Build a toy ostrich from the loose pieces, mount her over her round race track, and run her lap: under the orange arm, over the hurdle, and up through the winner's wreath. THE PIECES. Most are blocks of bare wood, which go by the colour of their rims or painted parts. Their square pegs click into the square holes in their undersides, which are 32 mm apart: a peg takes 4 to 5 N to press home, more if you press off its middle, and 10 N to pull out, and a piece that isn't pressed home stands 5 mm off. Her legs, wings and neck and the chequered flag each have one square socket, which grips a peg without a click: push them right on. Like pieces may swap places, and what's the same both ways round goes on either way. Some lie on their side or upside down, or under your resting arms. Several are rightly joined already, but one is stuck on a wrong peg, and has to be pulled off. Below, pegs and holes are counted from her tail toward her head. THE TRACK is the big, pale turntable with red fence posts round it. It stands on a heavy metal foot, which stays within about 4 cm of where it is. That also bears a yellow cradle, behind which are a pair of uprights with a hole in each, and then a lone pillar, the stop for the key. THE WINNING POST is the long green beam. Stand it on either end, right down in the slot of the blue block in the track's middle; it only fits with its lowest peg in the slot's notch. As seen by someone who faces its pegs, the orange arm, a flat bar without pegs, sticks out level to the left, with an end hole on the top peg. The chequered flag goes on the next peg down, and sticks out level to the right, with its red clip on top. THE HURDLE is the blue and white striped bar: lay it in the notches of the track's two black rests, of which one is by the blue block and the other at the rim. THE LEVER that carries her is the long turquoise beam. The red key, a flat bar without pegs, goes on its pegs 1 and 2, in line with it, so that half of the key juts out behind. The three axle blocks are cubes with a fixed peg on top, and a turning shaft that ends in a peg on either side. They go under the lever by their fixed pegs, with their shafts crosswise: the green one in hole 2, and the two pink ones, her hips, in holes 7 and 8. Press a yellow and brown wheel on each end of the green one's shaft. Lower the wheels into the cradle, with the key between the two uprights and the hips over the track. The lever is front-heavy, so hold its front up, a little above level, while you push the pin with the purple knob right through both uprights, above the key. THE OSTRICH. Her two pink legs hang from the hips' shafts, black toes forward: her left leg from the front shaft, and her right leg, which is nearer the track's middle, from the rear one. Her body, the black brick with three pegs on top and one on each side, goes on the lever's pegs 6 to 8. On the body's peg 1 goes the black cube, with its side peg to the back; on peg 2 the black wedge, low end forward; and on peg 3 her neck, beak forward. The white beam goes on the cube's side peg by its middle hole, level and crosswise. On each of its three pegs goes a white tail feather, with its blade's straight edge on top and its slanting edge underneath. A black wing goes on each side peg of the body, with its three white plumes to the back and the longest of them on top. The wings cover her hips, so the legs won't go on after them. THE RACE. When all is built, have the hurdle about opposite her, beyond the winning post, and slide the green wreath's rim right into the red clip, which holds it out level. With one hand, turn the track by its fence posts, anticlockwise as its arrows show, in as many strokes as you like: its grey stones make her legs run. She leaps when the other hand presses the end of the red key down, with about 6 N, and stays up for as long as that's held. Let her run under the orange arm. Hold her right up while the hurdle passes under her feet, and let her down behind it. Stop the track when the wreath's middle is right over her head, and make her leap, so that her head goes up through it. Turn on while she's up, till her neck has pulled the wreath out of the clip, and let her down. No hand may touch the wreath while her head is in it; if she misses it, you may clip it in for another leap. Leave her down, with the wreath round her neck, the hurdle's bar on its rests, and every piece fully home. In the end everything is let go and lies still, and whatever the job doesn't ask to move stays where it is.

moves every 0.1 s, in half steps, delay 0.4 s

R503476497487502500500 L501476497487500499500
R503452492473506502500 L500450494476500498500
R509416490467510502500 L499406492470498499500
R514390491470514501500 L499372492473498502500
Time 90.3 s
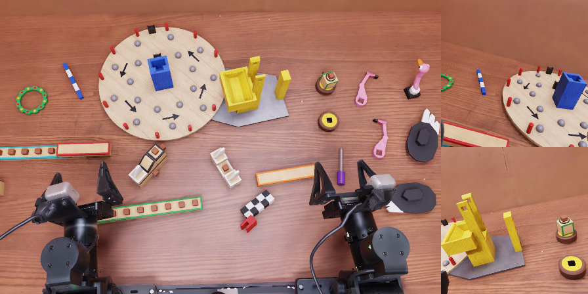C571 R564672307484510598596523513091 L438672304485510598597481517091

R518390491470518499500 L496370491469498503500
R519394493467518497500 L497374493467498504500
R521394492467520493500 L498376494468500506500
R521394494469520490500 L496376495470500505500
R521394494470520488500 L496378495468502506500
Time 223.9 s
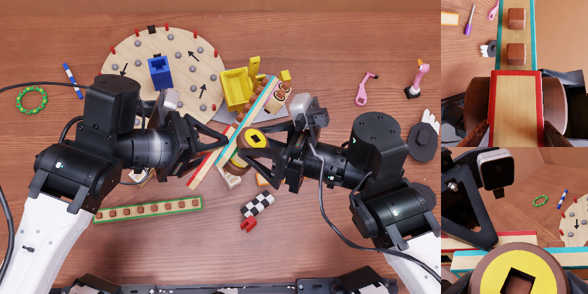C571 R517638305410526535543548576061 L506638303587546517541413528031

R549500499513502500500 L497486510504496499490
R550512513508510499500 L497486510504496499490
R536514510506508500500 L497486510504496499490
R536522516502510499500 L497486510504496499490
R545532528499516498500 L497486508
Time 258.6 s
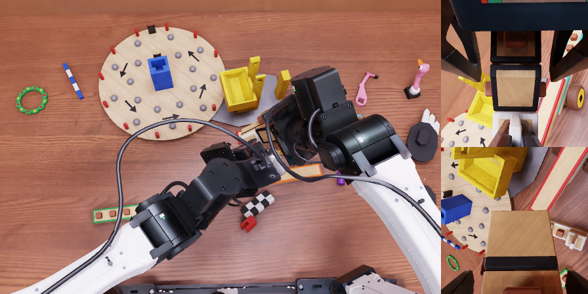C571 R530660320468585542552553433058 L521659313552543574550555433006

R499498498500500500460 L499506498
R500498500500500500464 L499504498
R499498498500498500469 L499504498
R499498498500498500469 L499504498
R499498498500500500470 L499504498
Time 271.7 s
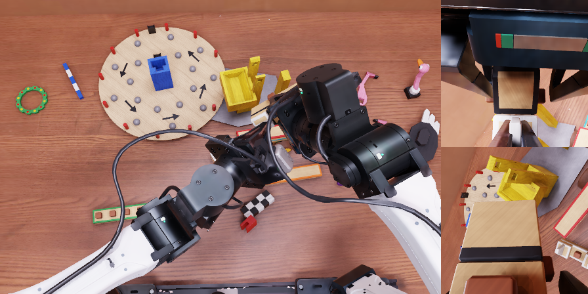C571 R531647322474578557557560444049 L525645316557517580558560445005

R500496513 L496520506499498509496
R502498512 L496522506497498510496
R502498512 L496522506497498510496
R502498512 L496522506497498510496
R502498512 L496522506497498510496
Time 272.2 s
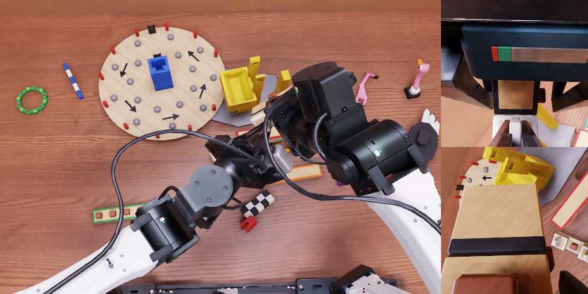C571 R530647322473579555558559444049 L525644316558516580559560445005

R502498512 L496522506497498510496
R502498512 L496520506498498507496
R504496509 L496516506498498507496
R503494507 L498516505498498507496
R503494507 L498516505498498507496
R503494507 L498514505
R505494507 L498514505
R505494507 L498514505
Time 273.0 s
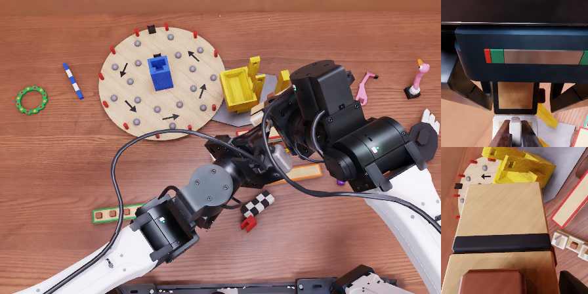C571 R529647322472579554558559443049 L525645316557518580558561445005

R505494507 L498512505
R505494507 L498512505
R505494507 L498512505
R505494507 L498512505
R504496505 L498512505
R506496504 L498512505
R506494504 L498510505
R506494504 L498508505
R506494504 L498508505
R506494504 L498508505
R506496504 L498508505
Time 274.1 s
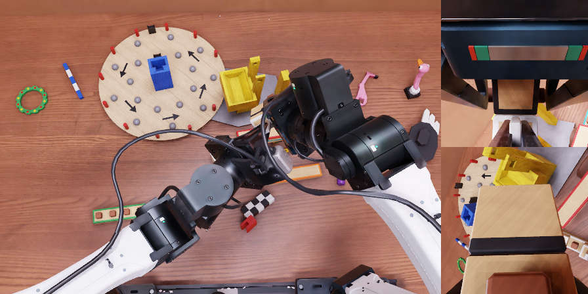C571 R529647322472579554558559443049 L525645316558518580557561445005

R503496503 L498508505
R503496503 L498508505
R503496503 L498508505
R503496503 L498508505
R503496503 L498508505
R503496503 L500506504
L499506503
L499504503
L499504503
L499504503
L499504503
L499504503
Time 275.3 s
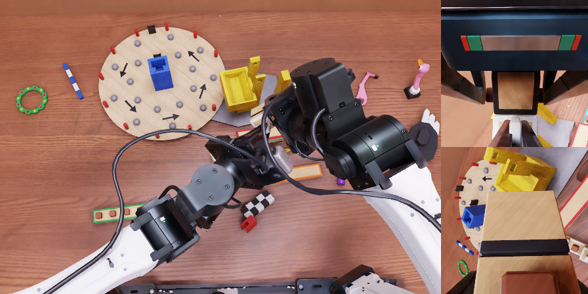C571 R530647323473579555558559444049 L525646316557519580556561445005

R497500493493494505500 L499504503
R495502487486488509500 L499504503
R491506486486488509500
R484514487488490509500
R484516487489492506500
R488514490491494504500
R490514491493494503500
R492514490493496503500
R492512490493496503500
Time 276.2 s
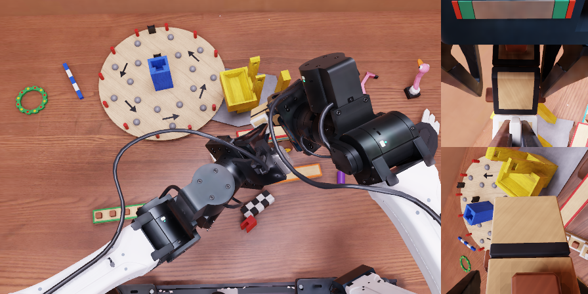C571 R530646323470579553557560444049 L525646316557519580556561445005

R492512490493496503500
R492512490493496503500
R492512490493496503500
R492512490493496503500
R495512491494496502500
R497512493494498500500
R500512494
R500510496
R499508498
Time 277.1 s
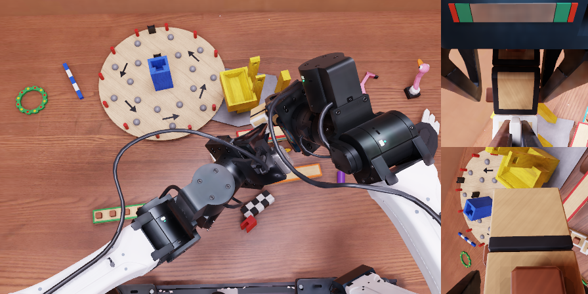C571 R529646322467580551557560444049 L525646316557519580556562445005

R499508498
R501506497
R501506497
R501506497
R501506497
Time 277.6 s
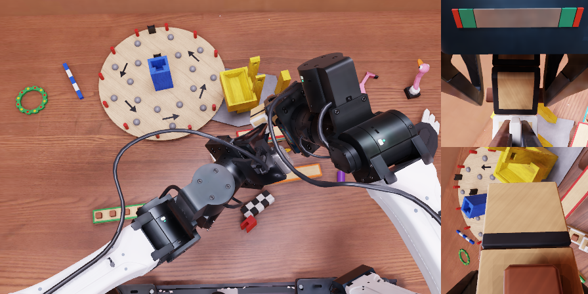C571 R529647322467580550558559443049 L525646316557519580556562445005

R501506497
R501506497
R501506497
R501506497
R501504497
R501504497
R500504500
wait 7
R500502500500500500460
R500502500500500500460
R500502500500500500470
R500502500500500500470
R500502500500500500470
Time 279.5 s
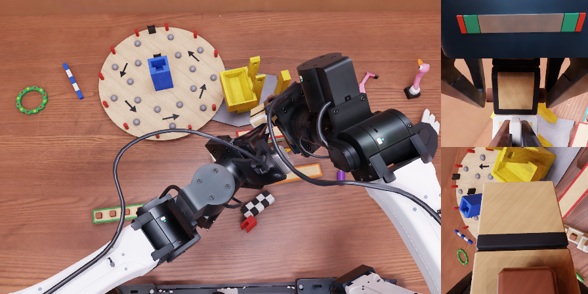C571 R529647322468581549558558443031 L525646316557519580556561445005

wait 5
R511516513500508494490 L508470493507504491496
R521532528499514485490 L515442484513510482496
R531538537499518481490 L518416478518514474496
R541542542500522477490 L521396471520516469496
R546544543500524477490 L523388466522518468496
